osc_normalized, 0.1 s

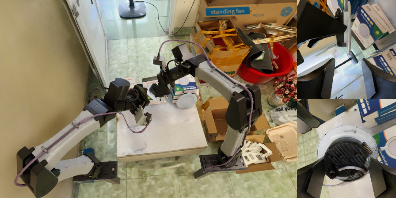R 318 -16 209, -6 84 -54, 87 -22 -43, 75. L 275 56 245, 41 -71 -58, -29 50 -81, 49. Camera -131 41 896, 51 -1 -86, -6 -100 -2

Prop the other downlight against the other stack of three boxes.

[0.001, -0.002, 0.002, 0.000, 0.000, 0.000, 0.22, 0.010, -0.023, -0.007, -0.004, -0.008, -0.002, -0.09]
